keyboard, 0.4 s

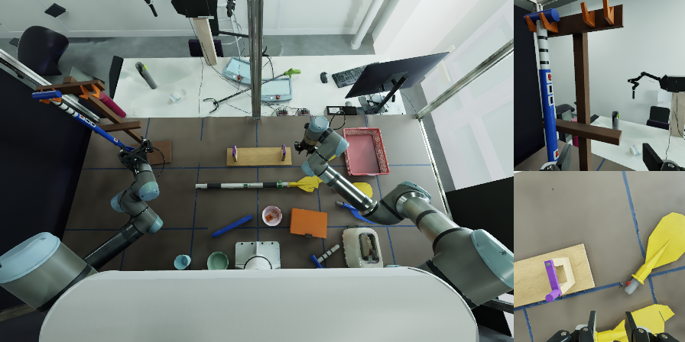R 265 1072 467, -2 100 -1, 97 1 -25, 39. L -603 858 438, -49 15 86, 87 1 49, 88. Camera 1276, -1 95 32, 100 1 0

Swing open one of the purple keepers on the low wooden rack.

R> a34 f7 w14 e4 x13
